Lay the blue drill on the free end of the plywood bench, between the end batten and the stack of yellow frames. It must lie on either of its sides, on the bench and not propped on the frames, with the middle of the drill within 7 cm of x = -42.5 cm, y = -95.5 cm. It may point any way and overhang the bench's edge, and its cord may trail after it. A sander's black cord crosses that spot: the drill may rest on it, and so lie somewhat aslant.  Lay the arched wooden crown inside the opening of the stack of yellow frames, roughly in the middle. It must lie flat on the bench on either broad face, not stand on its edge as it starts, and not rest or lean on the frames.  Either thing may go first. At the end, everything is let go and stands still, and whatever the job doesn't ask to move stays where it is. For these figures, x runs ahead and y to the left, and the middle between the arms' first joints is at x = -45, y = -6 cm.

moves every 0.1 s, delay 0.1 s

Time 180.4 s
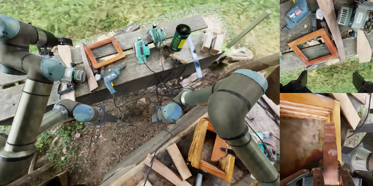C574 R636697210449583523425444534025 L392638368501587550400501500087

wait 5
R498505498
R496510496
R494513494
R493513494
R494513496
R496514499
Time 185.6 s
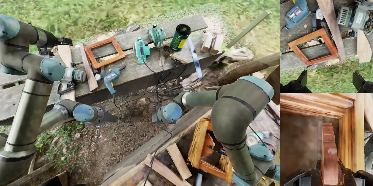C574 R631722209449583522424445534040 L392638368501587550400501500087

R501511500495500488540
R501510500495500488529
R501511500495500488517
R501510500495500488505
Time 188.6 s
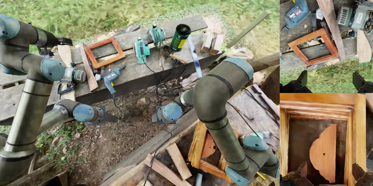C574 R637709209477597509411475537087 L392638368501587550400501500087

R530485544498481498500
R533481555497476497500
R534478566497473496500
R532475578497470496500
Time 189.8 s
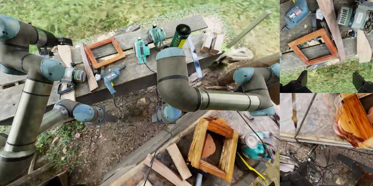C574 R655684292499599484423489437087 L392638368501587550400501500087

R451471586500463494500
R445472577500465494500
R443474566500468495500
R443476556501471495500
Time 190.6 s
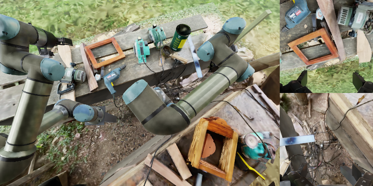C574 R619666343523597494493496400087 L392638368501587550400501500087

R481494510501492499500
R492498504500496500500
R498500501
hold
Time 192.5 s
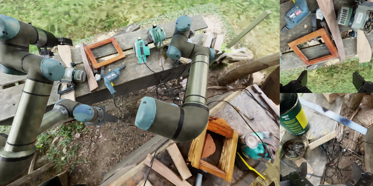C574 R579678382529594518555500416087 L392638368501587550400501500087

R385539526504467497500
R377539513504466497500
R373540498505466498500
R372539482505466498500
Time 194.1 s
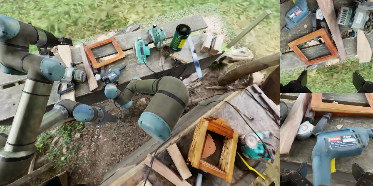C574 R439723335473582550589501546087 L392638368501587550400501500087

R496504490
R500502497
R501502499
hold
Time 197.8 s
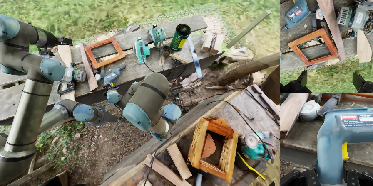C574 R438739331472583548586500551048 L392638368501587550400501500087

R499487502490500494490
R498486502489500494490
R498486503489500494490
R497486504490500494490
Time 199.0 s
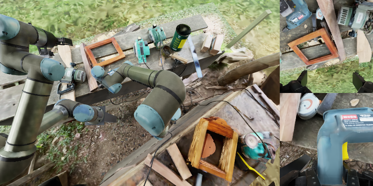C574 R436726334494599510586500551048 L392638368501587550400501500087

R495486508489500493490
R495486508489500493490
R495487508489501494490
R494487509489501494490
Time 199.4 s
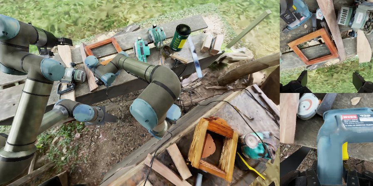C574 R434721337504600494586500551048 L392638368501587550400501500087

R494487510489500494490
R494488510490500493490
R493488510490500493490
R493488510490500494490
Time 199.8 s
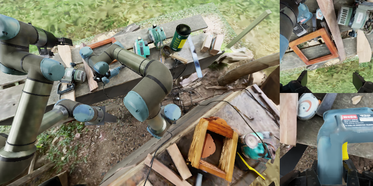C574 R432717340512597480586499551048 L392638368501587550400501500087

R495491508493500496490
R496491507493500497490
R495490507493500496490
R495489508493500496490
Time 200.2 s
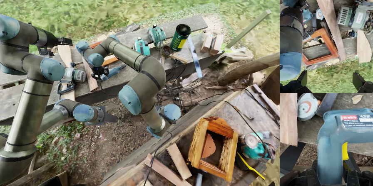C574 R431713343518594470586500551048 L392638368501587550400501500087

R495490508493500496490
R495489509492500495490
R495490508493500496490
R497489504495500500490
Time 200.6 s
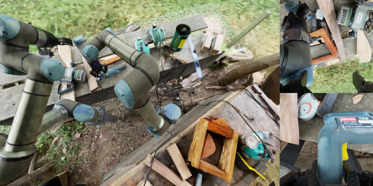C574 R429710346524589461586500551048 L392638368501587550400501500087

R499487500496500504490
R499483499495500505490
R499481498495500505490
R499481499495500506490
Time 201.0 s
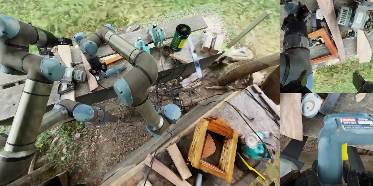C574 R428707346522587456586505551048 L392638368501587550400501500087

R500481498495500506490
R500480497495500506490
R501480496495500505490
R501480496495500506490
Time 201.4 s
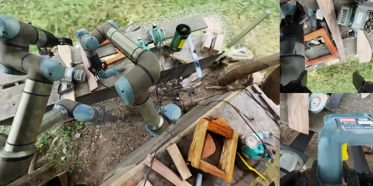C574 R429701345515584449585515550048 L392638368501587550400501500087

R501481496495500506490
R501480496495499505490
R502481495495499505490
R501483496497500504490
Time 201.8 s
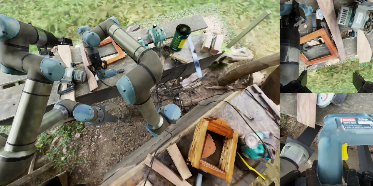C574 R429695343511581443584524550048 L392638368501587550400501500087

R502485496497500504490
R502484495497500504490
R502484495497499504490
R502483495497500504490
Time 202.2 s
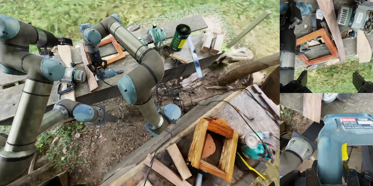C574 R430691341507579439582530549048 L392638368501587550400501500087

R502483494496500503490
R502483495497500504490
R502483495497499504490
R503483494497499504490
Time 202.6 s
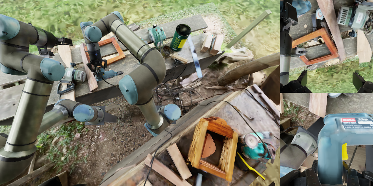C574 R431686340504577436581535547048 L392638368501587550400501500087

R503483493497500504490
R502482494497500504490
R503482494497500504490
R503482493496499504490
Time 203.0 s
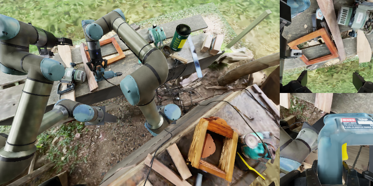C574 R432681337501574432579541546048 L392638368501587550400501500087

R503483493497499504490
R503482492497499504490
R503481493497500504490
R502486495498500503490
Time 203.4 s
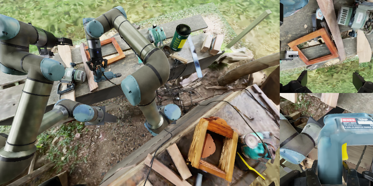C574 R433676335499571429576546545048 L392638368501587550400501500087

R501492498
R500496500
R500496500
R500496500
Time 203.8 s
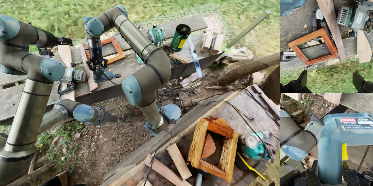C574 R434674334498569428575548544048 L392638368501587550400501500087

R500497499
hold
hold
hold
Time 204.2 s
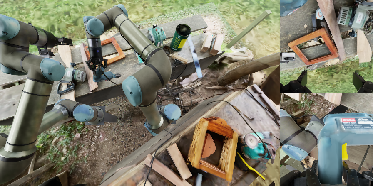C574 R434673334498570428575548545048 L392638368501587550400501500087

hold
R506498499500501500490
R511497497
R515495497500502500490
R515495497500502500490
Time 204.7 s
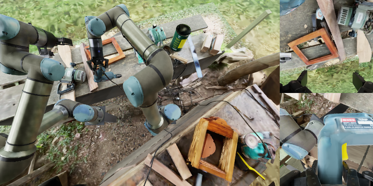C574 R435672333497570428576549544048 L392638368501587550400501500087

R516495497500503500490
R516495496
R512497497
R511496498500502500490
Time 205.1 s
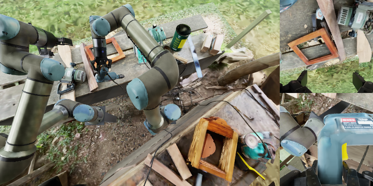C574 R441670332495570428577549542048 L392638368501587550400501500087

R513497498
R516495497500503500490
R515496497
R516495497501502500490
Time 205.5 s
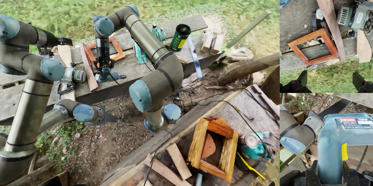C574 R446669330493569428578549540048 L392638368501587550400501500087

R515496498501502500490
R516496497
R515496498500502499490
R516496497
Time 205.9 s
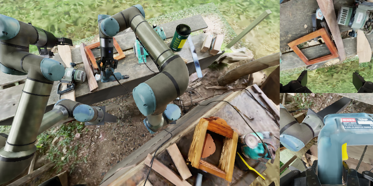C574 R451667329491570429579549538048 L392638368501587550400501500087

R516496498500502500490
R516496497500502500490
R515496498500503500490
R515496497
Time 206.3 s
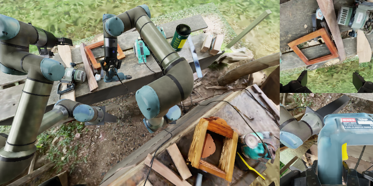C574 R457665328489570429580548536048 L392638368501587550400501500087

R515497498500502500490
R516496498500502500490
R516497498
R517496498500502500490
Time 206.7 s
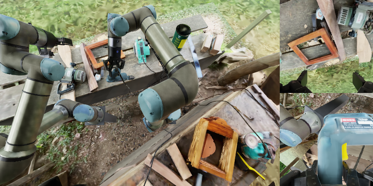C574 R462664327487570430581548534048 L392638368501587550400501500087

R515497498
R515497498500502500490
R515497498499502499490
R517497498
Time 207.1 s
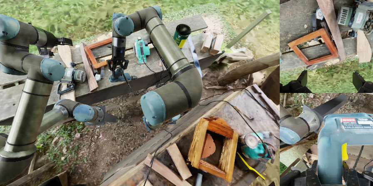C574 R468662326486570430581549532048 L392638368501587550400501500087

R517497499500502500490
R516497498500502500490
R515497499
R515497499500502500490
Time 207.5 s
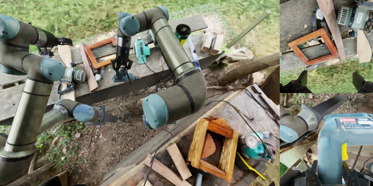C574 R474661326484570430582548530048 L392638368501587550400501500087

R516498499
R517498499500502500490
R516498499500502499490
R517498499
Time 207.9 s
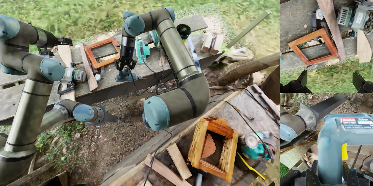C574 R479660325482570431583549528048 L392638368501587550400501500087

R517497499500502500490
R512498499
R512498500500502500490
R513499500
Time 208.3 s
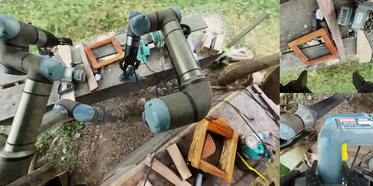C574 R484659325480570432584549526048 L392638368501587550400501500087

R518499500500502499490
R517499500499502500490
R517498500
R515498500500502500490
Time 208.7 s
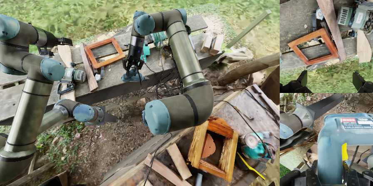C574 R490658325479570432584548524048 L392638368501587550400501500087

R515499500
R515499500500502500490
R517499501499502500490
R517499500
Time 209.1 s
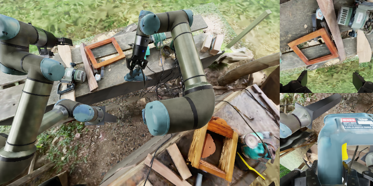C574 R495657325477570433585548522048 L392638368501587550400501500087

R517499501500502500490
R516499501
R512499501500502500490
R513500500
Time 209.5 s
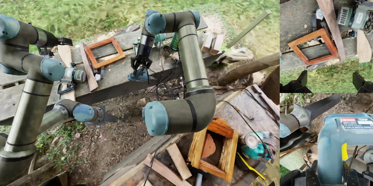C574 R500657325475570433585549520048 L392638368501587550400501500087

R514499500499502499490
R517499501
R517499501500502500490
R517500501500502500490
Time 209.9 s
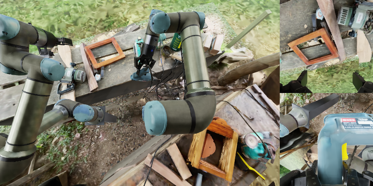C574 R506656325474570433586548518048 L392638368501587550400501500087

R516499501
R515499502500502500490
R516499502
R517499502500502500490
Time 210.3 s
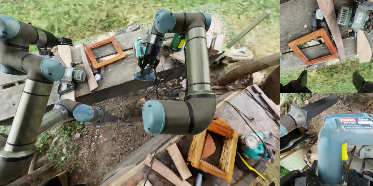C574 R512656326472570435586548516048 L392638368501587550400501500087

R517499501
R517499501499502500490
R516500501
R517500501500502500490
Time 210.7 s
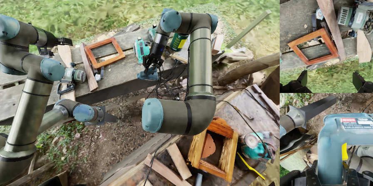C574 R517655326471570435586549514048 L392638368501587550400501500087

R516500501500502500490
R517499501
R517499502499502500490
R517499502
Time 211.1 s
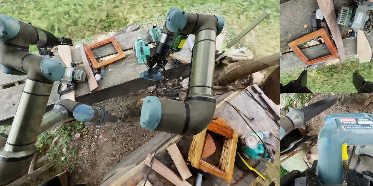C574 R523655327469570436587549512048 L392638368501587550400501500087

R517499502500502499490
R516499501
R517499502500502500490
R517499502
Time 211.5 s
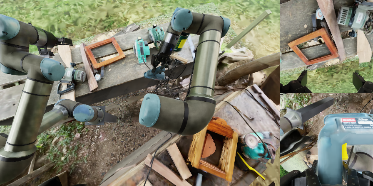C574 R529655327468571437587548510048 L392638368501587550400501500087

R517499502500502500490
R517499501500502500490
R516499502
R517499501499502500490
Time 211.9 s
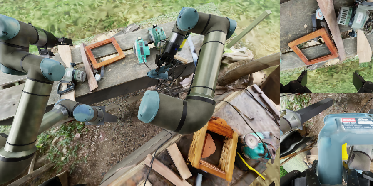C574 R535654328466571438587549508048 L392638368501587550400501500087

R517499502
R518499502499502500490
R517499502500502500490
R517499501
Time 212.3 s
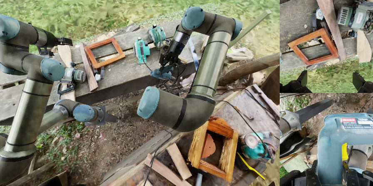C574 R541654328465570438587549505048 L392638368501587550400501500087

R517499501500502500490
R517499501
R517499501500502500490
R517499501
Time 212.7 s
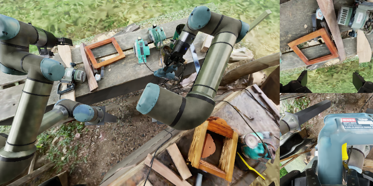C574 R546653328463571440587549503048 L392638368501587550400501500087

R517499502499502500490
R518499501499502500490
R518500501
R514500501500501500490
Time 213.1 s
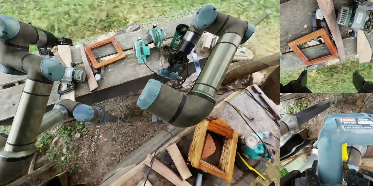C574 R552653329461570440587549501048 L392638368501587550400501500087

R513499501500501500490
R514499501500502500490
R518499500
R518499501499502500490
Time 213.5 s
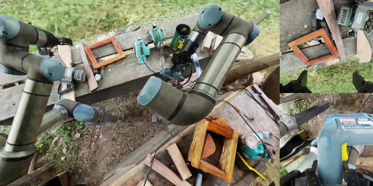C574 R557653329460571442587549499048 L392638368501587550400501500087

R518499501500502500490
R516499500
R516499500500502500490
R517499500
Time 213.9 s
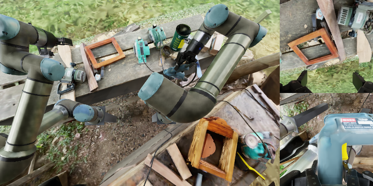C574 R563652329459571443587549497048 L392638368501587550400501500087

R518499500499502500490
R518499500
R518499500500502500490
R517499500
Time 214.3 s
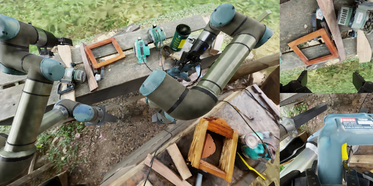C574 R568652329458571444587548495048 L392638368501587550400501500087

R517499500500502500490
R517499500499502500490
R518499499
R518499499499502500490
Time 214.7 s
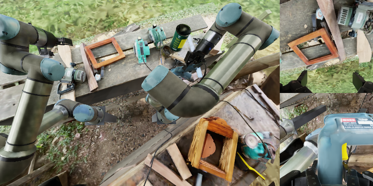C574 R574651329456571445587548493048 L392638368501587550400501500087

R518498499
R517498500500502500490
R517499499
R518499499500502500490
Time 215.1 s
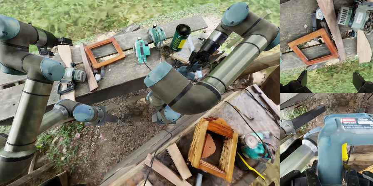C574 R580651328455571446587548491048 L392638368501587550400501500087

R519499499
R518499500500502500490
R517499500500502500490
R517499499
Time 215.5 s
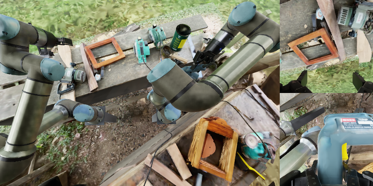C574 R586650328453571447587548489048 L392638368501587550400501500087

R518499499499502500490
R518499499
R518499499499502500490
R518499499500502500490
